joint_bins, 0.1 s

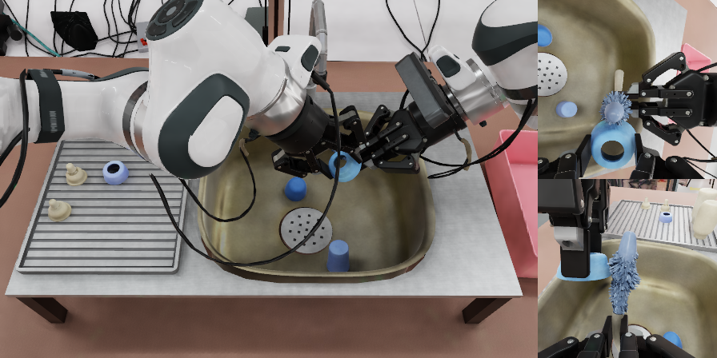R joints 26 4 -1 -125 63 120 -119, 441 -134 275, -18 76 -62, 97 26 3, 12. L joints -38 14 -19 -108 -22 151 -50, 400 -97 326, 11 -57 -81, 17 -79 58, 48. Camera -1 7 873, 56 1 -83, 2 -100 0

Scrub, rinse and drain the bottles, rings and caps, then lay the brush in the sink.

129 127 129 129 128 128 131 0 128 128 128 128 128 128 128 23
